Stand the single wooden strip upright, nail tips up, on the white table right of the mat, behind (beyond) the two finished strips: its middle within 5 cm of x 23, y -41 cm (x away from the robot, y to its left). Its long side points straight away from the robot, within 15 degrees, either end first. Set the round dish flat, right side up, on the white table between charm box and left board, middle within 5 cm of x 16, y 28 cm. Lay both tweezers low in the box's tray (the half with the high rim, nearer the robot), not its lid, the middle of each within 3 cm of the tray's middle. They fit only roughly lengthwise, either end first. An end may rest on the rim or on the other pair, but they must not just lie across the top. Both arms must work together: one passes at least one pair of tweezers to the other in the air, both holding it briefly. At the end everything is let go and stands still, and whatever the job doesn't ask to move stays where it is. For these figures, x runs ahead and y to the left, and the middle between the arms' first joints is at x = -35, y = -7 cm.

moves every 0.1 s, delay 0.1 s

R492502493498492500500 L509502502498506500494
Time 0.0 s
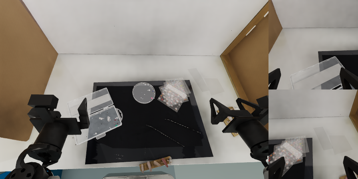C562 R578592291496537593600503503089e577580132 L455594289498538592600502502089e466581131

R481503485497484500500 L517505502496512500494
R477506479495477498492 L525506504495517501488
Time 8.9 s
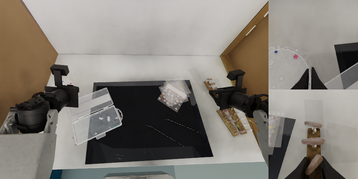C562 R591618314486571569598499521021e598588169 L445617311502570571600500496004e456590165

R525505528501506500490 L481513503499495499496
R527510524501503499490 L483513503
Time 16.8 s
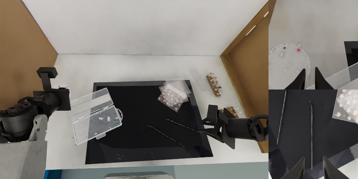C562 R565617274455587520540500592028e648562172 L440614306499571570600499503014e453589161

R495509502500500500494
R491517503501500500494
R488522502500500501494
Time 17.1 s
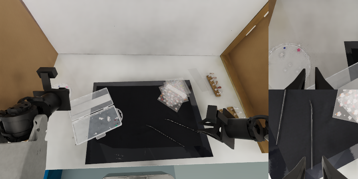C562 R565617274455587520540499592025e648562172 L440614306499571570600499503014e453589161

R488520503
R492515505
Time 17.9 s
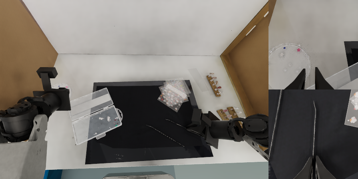C562 R559627275453586520539500592005e641567173 L440614306499571570600499503014e453589161

R501505500
R501505500
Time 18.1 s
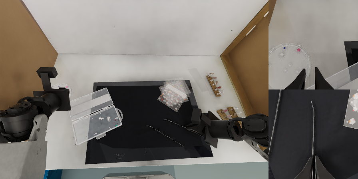C562 R558627275453586520539500592005e641568173 L440614306499571570600499503014e453589161

R501504502
R501495501
R501486501
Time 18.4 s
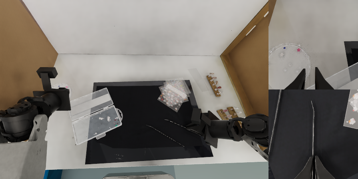C562 R559627275453586520540500592005e641568173 L440614306499571570600499503014e453589161

R497476501
R491469502
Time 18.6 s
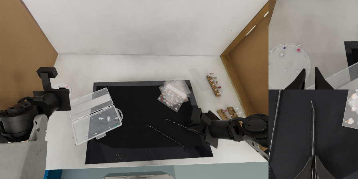C562 R558625275455587521541500591005e641567173 L440614306499571570600499503014e453589161

R495478502
R498489503
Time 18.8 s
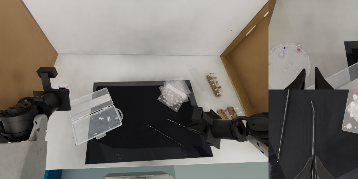C562 R556620275455587521540499591005e642567174 L440614306499571570600499503014e453589161

R501498501
hold
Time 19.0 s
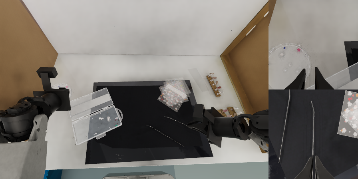C562 R556618275454586521540499592005e642567174 L440614306499571570600499503014e453589161

hold
hold
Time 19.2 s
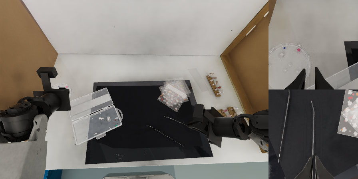C562 R556618275454586521540499592005e642567175 L440614306499571570600499503014e453589160

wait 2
R493493502500498500496 L507494496504504507500
R487487504500496500496 L514488492507507513500
R481482508501493500496 L522483486509511517507
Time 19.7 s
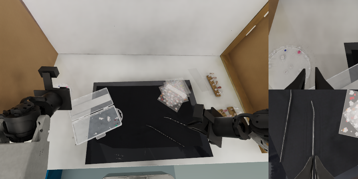C562 R555618275454587519539500592005e642567176 L442612306496568573600505500014e452588159

R477479509501491500496 L520485482509511520507
R473478512501490500496 L520486481510511522508
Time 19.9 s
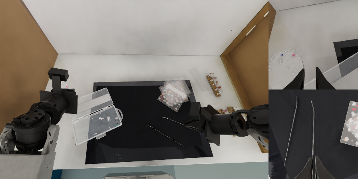C562 R551614275453587516534501594005e642567181 L448609304494563578598518493018e448587154

R470477514502490500496 L522488480511511521505
R466478517502489500496 L524491479511512521507
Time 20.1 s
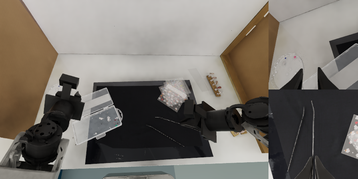C562 R547612276452587513528502596005e642567185 L451607301491557581595531489022e444585149

R461480517502488500496 L524495478510512521505
R457485517502487500496 L524498478510512521507
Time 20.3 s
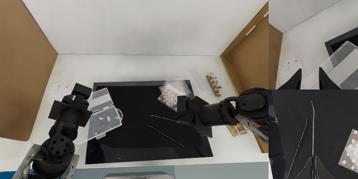C562 R539607278451587508519501598005e640567195 L458604297489547588585549484027e438582144

R456487518502487500496e471509543 L523499479511511521505
R458489517502488501496e469509539 L524500478510511521506
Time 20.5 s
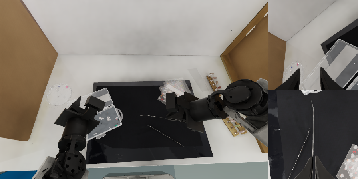C562 R531606280451587504510501599005e635568202 L463603293490538592575563482030e432579140

R459491516502490501496 L525500478510512520500
R467494511501491501496 L524501479510512521500
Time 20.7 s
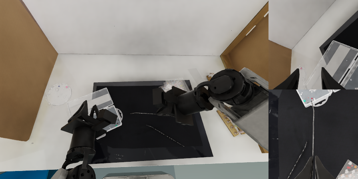C562 R525604282450587502504500600005e631570208 L468602290491532594566573481033e429577139

R472494511501492500496 L523501480510511521500
R478494511501493500496 L523501480510511521500
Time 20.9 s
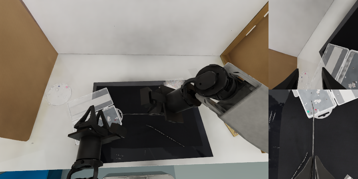C562 R517604282450586497496501600005e626571214 L474602285495524597553583482034e424574138

R480494510502494500496e481504515 L524500480511512521500
R488497506501497500496e485506505 L525500483511512521500
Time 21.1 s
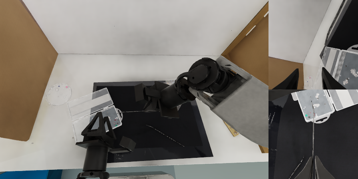C562 R513602285451587495491500600005e622571219 L481603279502515599534593485034e419572138

R492499501 L525499487511511521500
R497501498 L527497501510509517500
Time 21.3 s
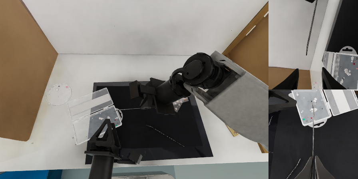C562 R510601286450587495489499599005e619571220 L487604275509509599518598489034e415571140

R501502499 L529498512508507514500e507511521
L523498523505504508500e517516519
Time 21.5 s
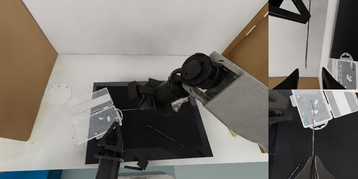C562 R510601286450587495489500599005e619572220 L493604274515505599505600495034e414571144

L518496527
Re495505494 L514498522
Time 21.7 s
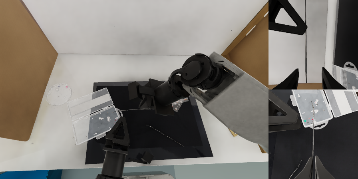C562 R510602286450587494489500599005e619572220 L497604279516503599500600497034e417574147

Re494506494 L511497518
R498501499 L506499509
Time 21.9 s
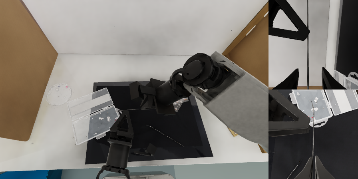C562 R511602287451587495489499599005e619572219 L499603283516502599501600498034e420577150

R496500498 L502500503
hold
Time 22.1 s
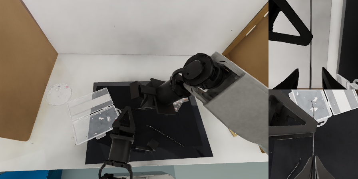C562 R511602286451587495489500599005e618573219 L500602286516501599501600499034e421578152

hold
hold
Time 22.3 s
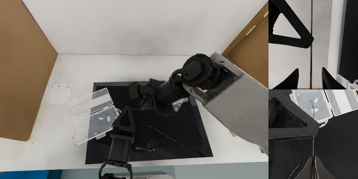C562 R510602286451587495489500599005e618573219 L500602286516501599501600499034e421578152

hold
hold
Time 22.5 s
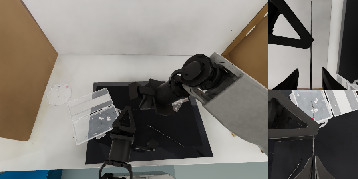C562 R510602286451587495489500599005e618573219 L500602286516501599501600499034e421578152

hold
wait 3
L501500498500500500485
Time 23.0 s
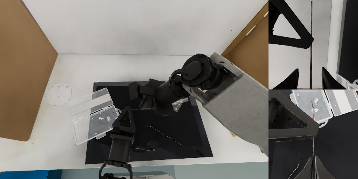C562 R510602286451587495489500599005e618573218 L500602286516501599501600499034e421578152

L501501497500500500485
L500501497500500500472
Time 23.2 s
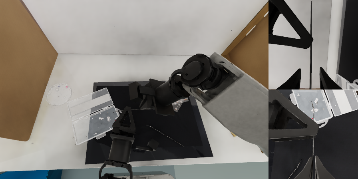C562 R510602286451587495489500599005e618573218 L500602286516501599501600499028e421578152

L500500498500500500481
L500500500500500500494
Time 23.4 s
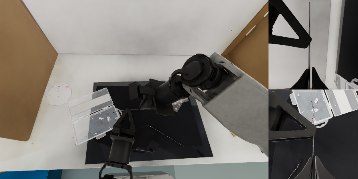C562 R510602286451587495489500599005e618573218 L500602285516501599501600498005e421578152

hold
hold
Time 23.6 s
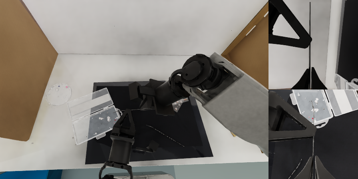C562 R510602286451587494489500599005e618573218 L500602285516501599501600499004e421578152

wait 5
R500500500500500500520
R500500500500500500520
R500500500500500500515
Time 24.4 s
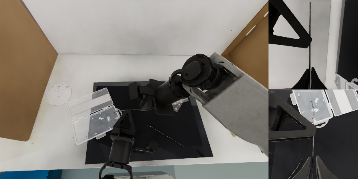C562 R510602286451587494489500599015e618573218 L500602285516501599501600499004e421578152

hold
hold
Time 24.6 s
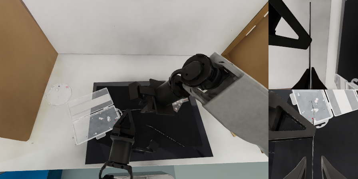C562 R510602286451587494489500599023e618573218 L500602285516501599501600499004e421578152

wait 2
R512498501501503501500 L491500499498499500497
R523496502501505503500 L481500498496499500497
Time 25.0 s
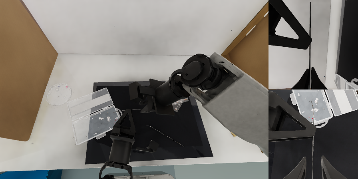C562 R511602286450587495489500599023e618573218 L500603285516502599501600498004e421577151

R535501493501511505500e518506457 L477501497489499499497
R543509485501516505500e519509438 L477503497482499499497e482488493
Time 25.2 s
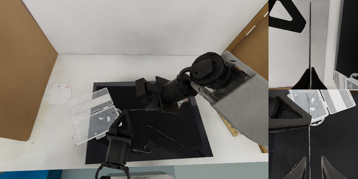C562 R515600288447585499494498600023e620574214 L497603284516507599502600493004e419576151

R545519469500520507500e517512412 L481501496479499498497e483489495
R548525456500524510500e514511391 L482500496478498497497
